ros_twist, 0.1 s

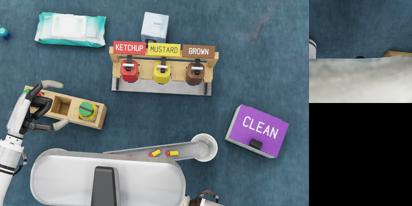R 202 20 126, 47 24 -85, -16 97 18, 17, tips -16 98 115, -34 119 142, -32 81 87, -42 81 67, -56 83 55. L 356 253 221, 22 -97 6, 97 22 11, 75, tips -2 81 134, 11 150 146, 18 80 84, 35 78 77, 50 82 63. Camera 205 21 1124, 18 1 -98, 5 -100 0

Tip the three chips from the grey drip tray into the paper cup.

right_twist: {linear: {x: -0.002, y: 0.002, z: 0.015}, angular: {x: 0.15, y: 0.11, z: 0.06}}
right_gripper: {position: 0.000}
right_thumb: {thumb_x: 0.000, thumb_y: 0.000, thumb_z: 0.000}
right_index: {index_x: 0.000, index_y: 0.000, index_z: 0.000}
right_middle: {middle_x: 0.000, middle_y: 0.000, middle_z: 0.000}
right_ring: {ring_x: 0.000, ring_y: 0.000, ring_z: 0.000}
right_little: {little_x: 0.000, little_y: 0.000, little_z: 0.000}
left_twist: {linear: {x: 0.000, y: 0.000, z: 0.000}, angular: {x: 0.00, y: 0.00, z: 0.00}}
left_gripper: {position: 0.081}
left_thumb: {thumb_x: 0.000, thumb_y: 0.000, thumb_z: 0.000}
left_index: {index_x: 0.000, index_y: 0.000, index_z: 0.000}
left_middle: {middle_x: 0.000, middle_y: 0.000, middle_z: 0.000}
left_ring: {ring_x: 0.000, ring_y: 0.000, ring_z: 0.000}
left_little: {little_x: 0.000, little_y: 0.000, little_z: 0.000}
